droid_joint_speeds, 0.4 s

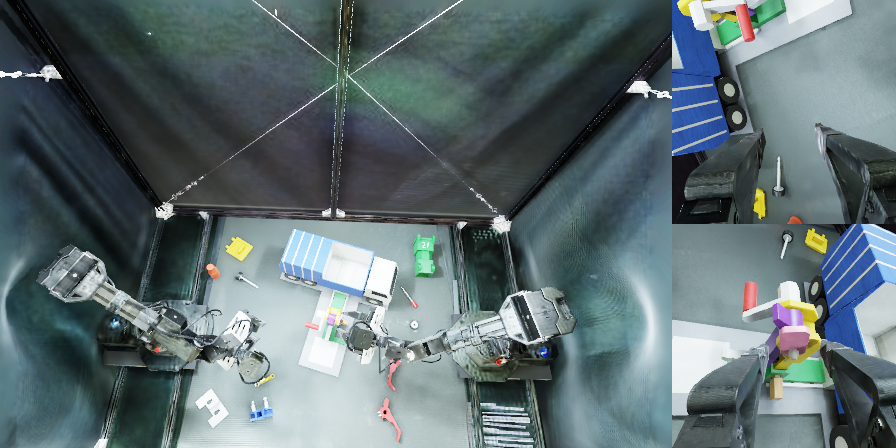R joints 12 -1 46 -105 37 105, 30 -36 146, 42 79 -46, 89 -25 39, 39. L joints -27 -27 50 41 53 -15, -5 189 161, 32 -52 -79, -73 40 -55, 40. Camera -218 11 1257, 44 -2 -90, 3 -100 3

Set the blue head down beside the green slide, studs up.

[0.04, -0.05, 0.03, 0.08, 0.02, -0.06, 0.36, -0.05, 0.05, -0.04, -0.02, 0.05, -0.07, 0.35]
